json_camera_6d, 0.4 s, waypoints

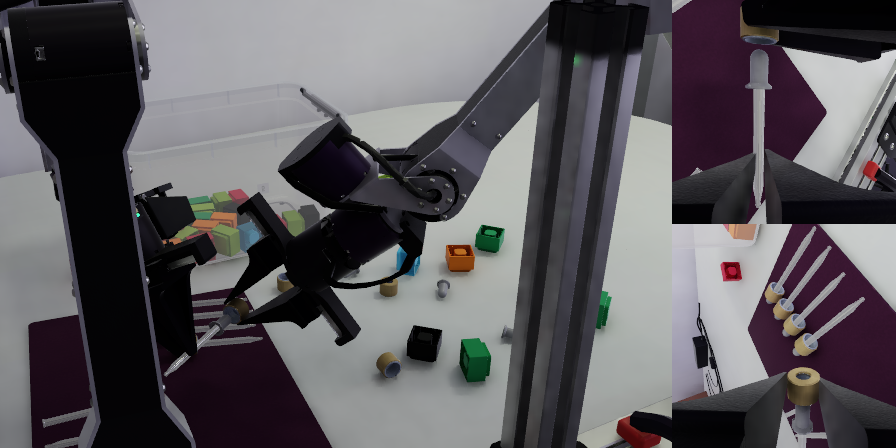R -94 84 804, -74 49 47, 59 80 9, 20. L -141 112 737, 44 88 20, 79 -27 -55, 5. Camera 518, 0 -89 -46
{"right": {"position": [-0.094, 0.084, 0.804], "rotation": [0.330, -0.340, 0.881, 0.591, 0.802, 0.088], "gripper": 0.020}, "left": {"position": [-0.141, 0.112, 0.737], "rotation": [0.430, -0.401, 0.809, 0.790, -0.267, -0.552], "gripper": 0.005}}

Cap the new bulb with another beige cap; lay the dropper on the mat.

{"right": {"position": [-0.099, 0.088, 0.794], "rotation": [0.327, -0.341, 0.881, 0.592, 0.801, 0.090], "gripper": 0.000}, "left": {"position": [-0.140, 0.112, 0.737], "rotation": [0.429, -0.401, 0.809, 0.790, -0.268, -0.552], "gripper": 0.000}}
